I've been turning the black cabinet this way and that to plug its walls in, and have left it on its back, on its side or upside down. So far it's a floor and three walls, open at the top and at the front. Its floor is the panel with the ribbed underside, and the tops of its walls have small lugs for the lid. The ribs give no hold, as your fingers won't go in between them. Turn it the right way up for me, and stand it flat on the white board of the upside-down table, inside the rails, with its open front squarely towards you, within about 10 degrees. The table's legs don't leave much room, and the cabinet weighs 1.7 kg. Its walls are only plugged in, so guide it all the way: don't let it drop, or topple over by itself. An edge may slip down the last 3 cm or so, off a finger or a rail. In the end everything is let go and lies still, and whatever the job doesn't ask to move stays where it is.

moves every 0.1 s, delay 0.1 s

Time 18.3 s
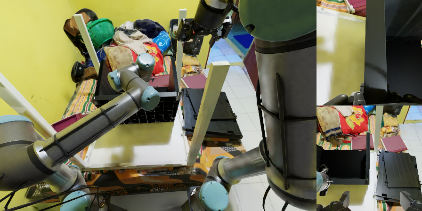C549 R531560373497588548600499507088 L464651395474594524493473596031

L501505477506500502490
L501506476506500502490
L501506476506500502490
L501506476506500502490
L501506477506500502490
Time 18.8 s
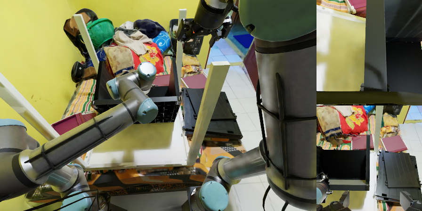C549 R531560373497588548600499507088 L465652388472591531494467594031

L501506478506500502490
L501505483505500501490
L501505484504500501490
L500505486504499501490
L500505486504499501490
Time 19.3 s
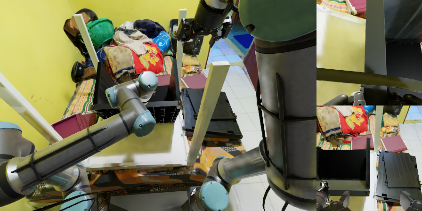C549 R531560373497588548600499507088 L465653383471589535494462592031

L500505487504499502490
L500505487504500502490
L500505488503500502490
L500504489503500501490
L500504490
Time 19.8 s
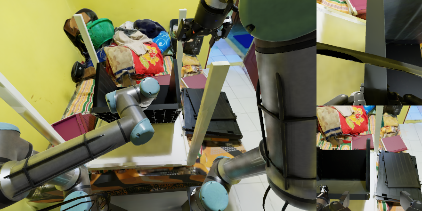C549 R531560373497588548600499507088 L465655379469587538494458590031

L500504491502500501490
L500503492
L500503492502500501490
L499503493
L499503493
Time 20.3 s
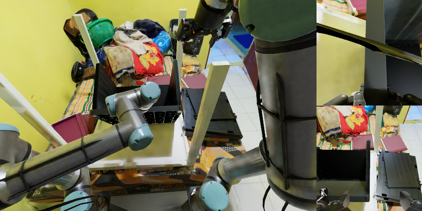C549 R531560373497588548600499507088 L465655377469586540494456590031

L499503494501500501490
L499503495
L500503495501500501490
L500503495
L500503495
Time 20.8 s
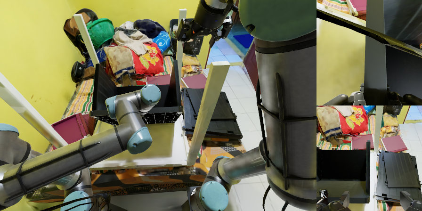C549 R531560373497588548600499507088 L465656376468586541494455589031

L500503495501500501490
L499503495
L499503495501500501490
L499502495
L499502495501500501490
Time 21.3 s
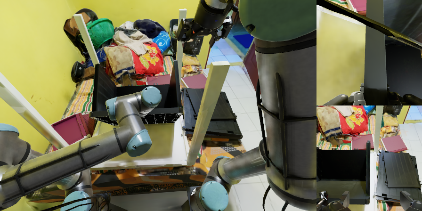C549 R531560373497588548600499507088 L465656375468585542494454589031

L499502496
L499502497
L500502498
L500501498
hold
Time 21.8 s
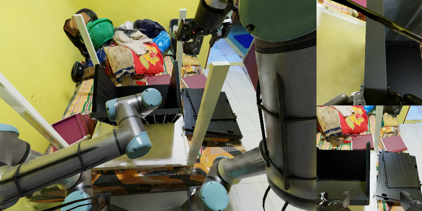C549 R531560373497588548600499507088 L465656374468584542494453588031

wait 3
L500504494502500501490
L500506489504500501490
L500508485505500501490
L500510482506500501490
L501511481507500501490
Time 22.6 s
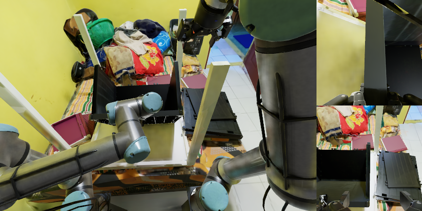C549 R531560373497588548600499507088 L466658371467583545495451587031

L501511480507500501490
L501509484506500501490
L501510484506499502490
L501510484506499502490
L501511483506499502490
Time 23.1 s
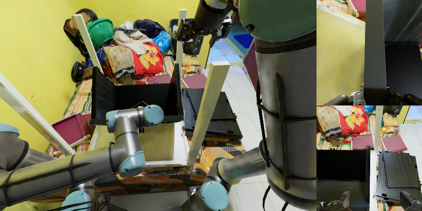C549 R531560373497588548600499507088 L466661366466579550495445583031

L501512482506499502490
L501513481507500502490
L501514480507500502490
L501514480507500502490
L501512482506500502490
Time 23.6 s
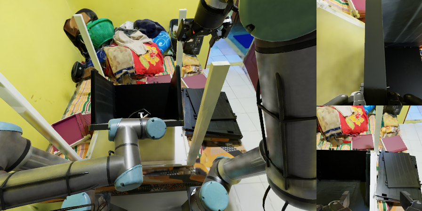C549 R531560373497588548600499507088 L466665359464574556496439579031

L501513483506499502490
L501513483506499502490
L501514483507499502490
L500515482507499502490
L500515482507499502490
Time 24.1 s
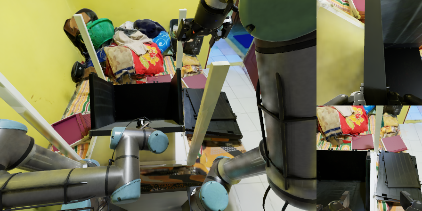C549 R531560373497588548600499507088 L467669354462570560496433575031

L500515482507499502490
L500515482507499502490
L500514484507499502490
L500514485507499501490
L500516485507500501490
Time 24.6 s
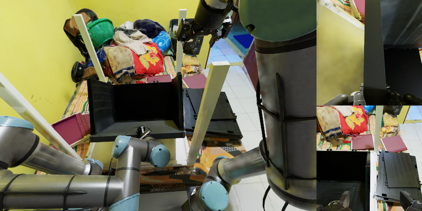C549 R531560373497588548600499507088 L467673349460565565497428569031

L501517485507500501490
L501518484507500501490
L501518484508500501490
L500516486507500501490
L500517488507500501490
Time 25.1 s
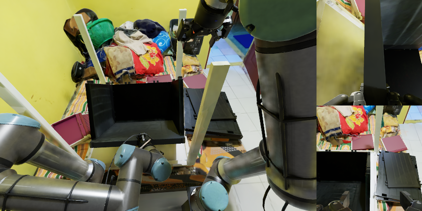C549 R531560373497588548600499507088 L467678344459559569497423564031

L500518490507500501490
L500520491508500501490
L500517493507500501490
L499517500506500500490
L499516506506500500490
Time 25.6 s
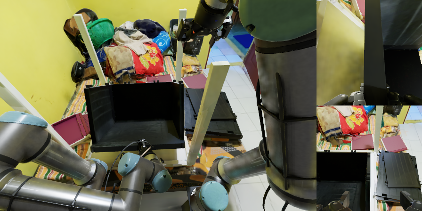C549 R531560373497588548600499507088 L467683341459554574498419558031

L499517511506500500490
L499518514506500500490
L499514512505500500490
L499512515504500501490
L499509517
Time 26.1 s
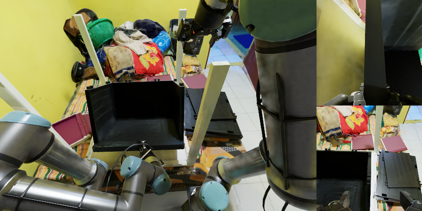C549 R531560373497588548600499507088 L467688345459550576498416554031

L499508520
L499507523
L499507524502499500490
L499507524
L499507524
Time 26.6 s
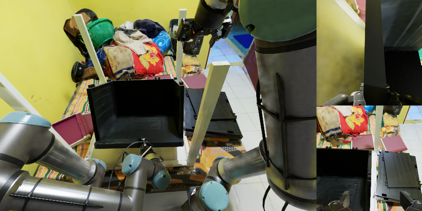C549 R531560373497588548600499507088 L467690351459549577498415552031

L499507524
L499506525
L499505525
L499505525501499501490
L498505525
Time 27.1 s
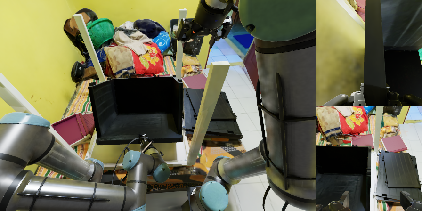C549 R531560373497588548600499507088 L467691358459548577497414552031

L498504525
L499504525
L499503523
L499503523
L499503523
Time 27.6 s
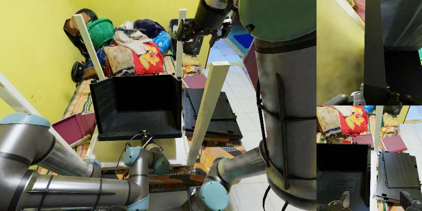C549 R531560373497588548600499507088 L466692366458547578498414551031

L500504524
L500504525501500500490
L500504525
L499504525
L499503524
